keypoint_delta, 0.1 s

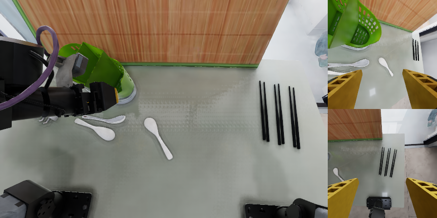R 359 231 195, 0 89 45, 100 3 -6, 93. L -163 356 202, 50 74 46, 85 -50 -13, 79. Camera 543, -2 90 43, 100 3 0

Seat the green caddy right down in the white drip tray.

R500500500 L482483503500469525509448561
